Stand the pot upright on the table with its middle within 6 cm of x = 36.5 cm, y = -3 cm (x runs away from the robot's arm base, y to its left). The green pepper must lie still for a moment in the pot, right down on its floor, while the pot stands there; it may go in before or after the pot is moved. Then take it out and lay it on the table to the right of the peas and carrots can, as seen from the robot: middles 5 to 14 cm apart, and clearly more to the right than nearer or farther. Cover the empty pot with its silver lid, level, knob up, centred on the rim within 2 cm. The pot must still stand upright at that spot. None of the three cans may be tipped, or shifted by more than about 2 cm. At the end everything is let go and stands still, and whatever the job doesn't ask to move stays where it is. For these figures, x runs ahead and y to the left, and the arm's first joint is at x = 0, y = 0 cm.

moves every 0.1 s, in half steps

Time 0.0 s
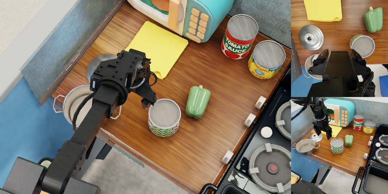C566 R494690331504600508421498561056

R524498500498494500500
R543496502496490503500
R573496503492482503500
R592496505490474503500
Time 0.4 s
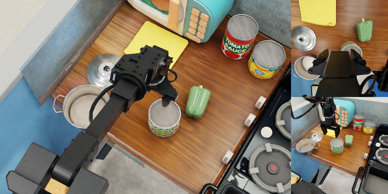C566 R505689331504600504413502549056

R600498505488474504500
R600500505488472504500
R577512503490480503500
R557522504494488503500
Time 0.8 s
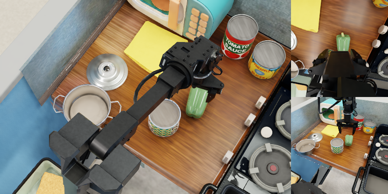C566 R522689331503600498406503533056

R527530502496492503500
R504538501
R494524501
R494508501
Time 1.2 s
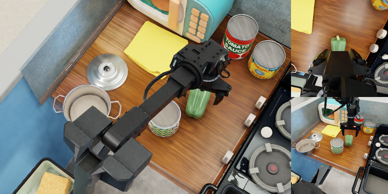C566 R527693331502600496404503529056

R494504501
R494504503
R494502503
R492502501
R494502503
R496502501
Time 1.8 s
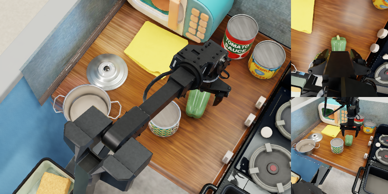C566 R526694331502600495404503529056

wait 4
R497516509500496500500
R496532515500494500500
R495546509
R493550505
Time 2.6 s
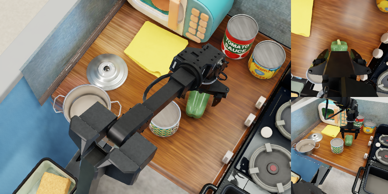C566 R527700333503600496404504528056

R494540501
R496530499
R496516501
R498506500
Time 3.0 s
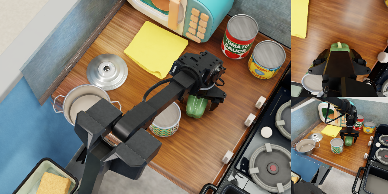C566 R526705333502600496404503528056

hold
hold
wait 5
R500500500500498500460
R500502500500498500460
